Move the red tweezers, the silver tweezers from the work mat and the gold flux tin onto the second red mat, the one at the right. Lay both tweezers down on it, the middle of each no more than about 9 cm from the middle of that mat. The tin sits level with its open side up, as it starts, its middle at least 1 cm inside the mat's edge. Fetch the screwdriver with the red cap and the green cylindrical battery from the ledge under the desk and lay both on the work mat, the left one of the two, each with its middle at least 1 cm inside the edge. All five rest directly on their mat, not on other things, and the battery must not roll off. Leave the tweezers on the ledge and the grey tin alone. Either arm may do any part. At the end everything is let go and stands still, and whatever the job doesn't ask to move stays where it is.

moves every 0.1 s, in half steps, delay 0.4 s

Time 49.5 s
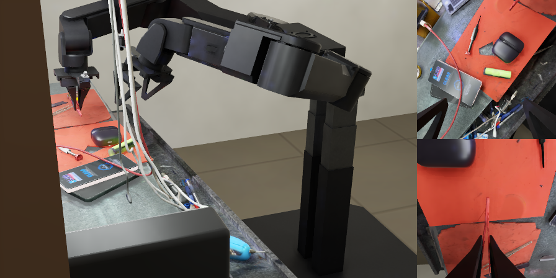C525 R416648624495600497407494463009e460586683 L456626580453588506548520586099e539581528

R499500515500504500492
R497502528500508500492
R496504556501514498492
R488498580500522500492
R492496575498520499492
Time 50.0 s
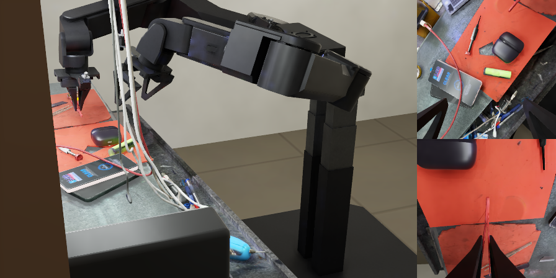C525 R417649623495600497407494464009e460586685 L456626580453588506548520586099e539581528

R497500571498518499492
R500506570500518500492
R497506571500516500492
R496528549500512500492
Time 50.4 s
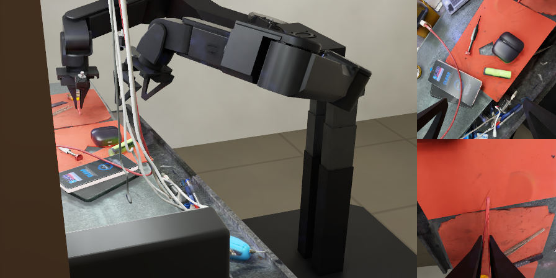C525 R415650635495600498403495477009e459585694 L456626580453588506548520586099e539581528

R500552525500508500492
R507554511e487536519
R510548508e486538516
R505524504
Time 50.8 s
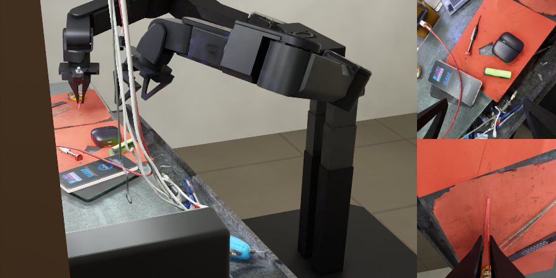C525 R414652645494600498401494487009e460585704 L456626581453588506548520586099e539581528

hold
R501502503498500499514
R501502503498500499514
R503502503499500497512
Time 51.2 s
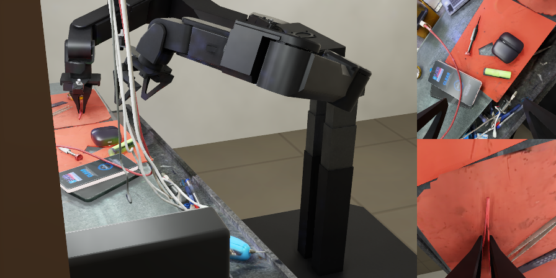C525 R414660648494600499401494489009e458589707 L455626581453588506548520586099e539581528

R503504503
hold
hold
hold
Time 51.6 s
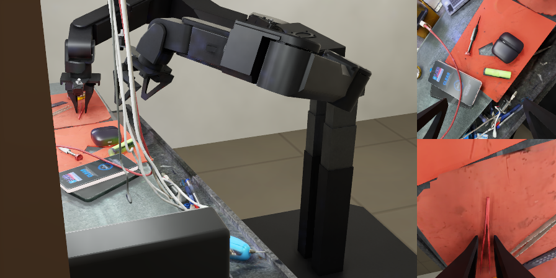C525 R414660648494600499401494490021e458589707 L455626581453588506548520586099e539581528

R502470501
R501438503500502500500
R490406511494512513516
R485380520487520521516
R489392532484522522527
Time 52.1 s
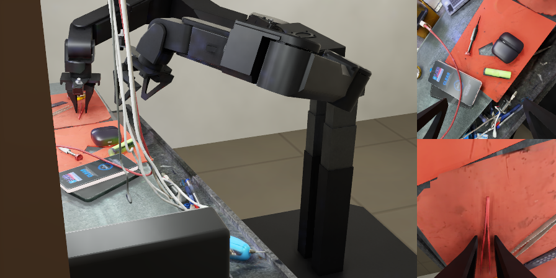C525 R414660648495600499401495489022e459589708 L455626581453588506548520586099e539581528

R494418532484524522519
R500438532487522521528
R502442532487522521520
R498436531488522523529
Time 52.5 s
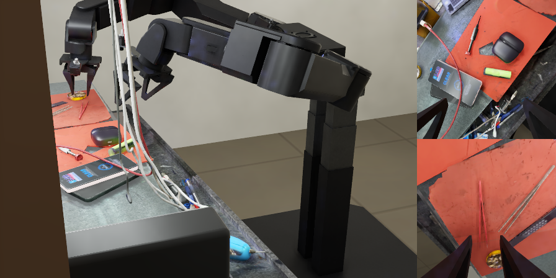C525 R413643652487599494401487503045e463582715 L456626580453588506548520586099e539581528

R498436531487522525520
R501448523489516520518
R505458516491510514509
R501470504497506509505
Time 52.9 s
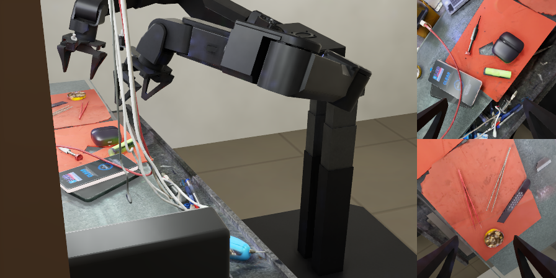C525 R411636659475596490405477522077e468578726 L456626580453588506548520586099e539581528

R501476498
R500480494
R497480495
R500480494
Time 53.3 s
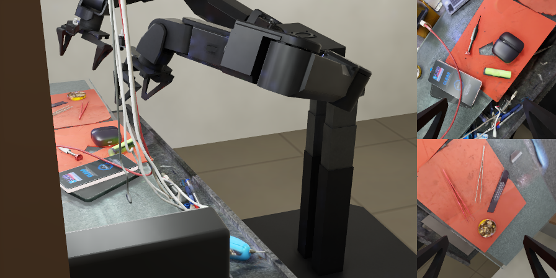C525 R411630664464592488411470535099e473577733 L456626580453588506548520586099e539581528

R497480495
R499482497
R499490497
R499494497
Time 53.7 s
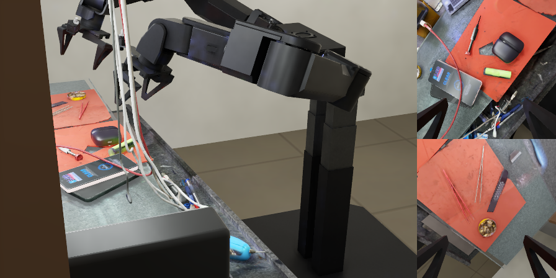C525 R411629664463592488411470535100e473577734 L456626580453588506548520586099e539581528

R499496497
R499496497
hold
hold
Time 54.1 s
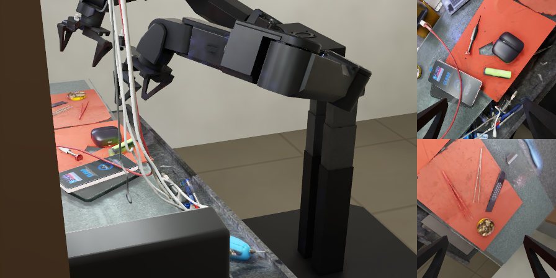C525 R411627664462592487412468535100e474576734 L456626580453588506548520586099e539581528

hold
hold
hold
hold
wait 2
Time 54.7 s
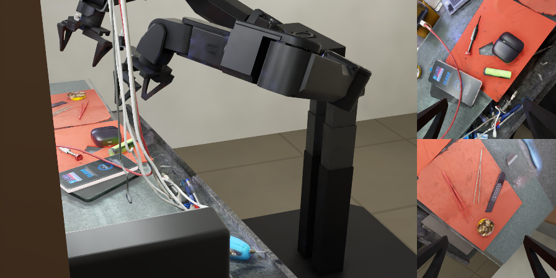C525 R411627664462592487412468535100e474576734 L456626580453588506548520586099e539581528

hold
hold
hold
hold
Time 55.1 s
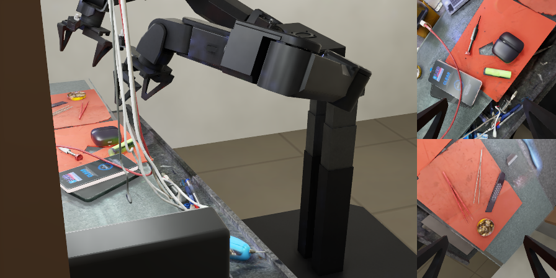C525 R411627664462592487412468535100e474576734 L456626580453588506548520586099e539581528

hold
hold
hold
hold
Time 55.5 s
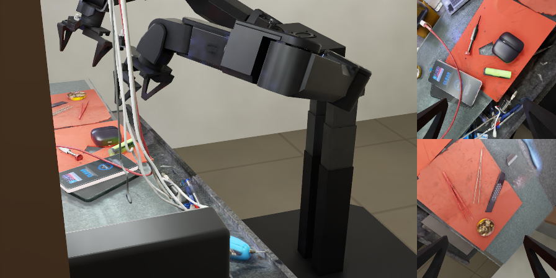C525 R411627664462592487412468535100e474576734 L456626580453588506548520586099e539581528

done
